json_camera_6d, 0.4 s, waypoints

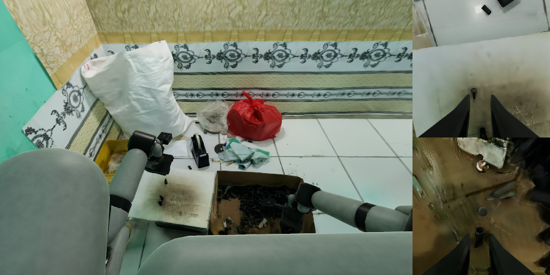R 296 350 765, -11 84 53, 45 -43 78, 19. L -152 119 760, 16 42 89, 96 15 -25, 21. Base. Camera 818, -1 -70 -71
{"right": {"position": [0.296, 0.350, 0.765], "rotation": [-0.887, -0.324, 0.329, 0.449, -0.432, 0.782], "gripper": 0.019}, "left": {"position": [-0.152, 0.119, 0.760], "rotation": [0.239, -0.893, 0.380, 0.957, 0.152, -0.246], "gripper": 0.021}, "base": [0.000, 0.000, 0.000]}

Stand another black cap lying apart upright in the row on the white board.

{"right": {"position": [0.297, 0.355, 0.769], "rotation": [-0.887, -0.324, 0.330, 0.449, -0.433, 0.782], "gripper": 0.020}, "left": {"position": [-0.152, 0.119, 0.760], "rotation": [0.239, -0.893, 0.381, 0.957, 0.152, -0.246], "gripper": 0.021}, "base": [0.000, 0.000, 0.001]}
